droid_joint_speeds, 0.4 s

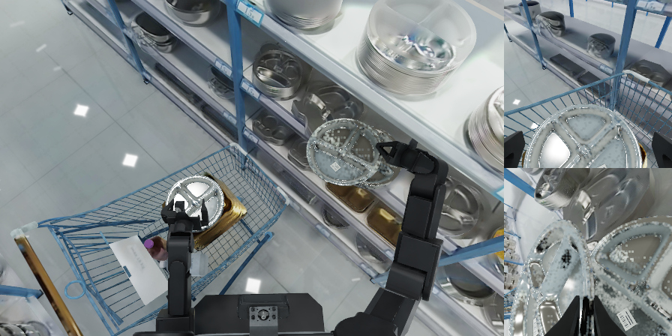R joints -37 37 -5 -80 -72 -4 78, 555 -384 150, 67 52 -52, 12 -78 -61, 11. L joints -3 -5 2 113 6 -1 -42, 439 228 -4, 93 -2 -37, -2 -100 1, 99. Camera 77 17 1067, 41 0 -91, -2 -100 0

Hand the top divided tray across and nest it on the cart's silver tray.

[0.16, 0.01, 0.27, -0.42, -0.12, -0.35, -0.19, 1.00, 0.00, 0.00, 0.00, 0.00, 0.00, 0.00, 0.00, 0.01]
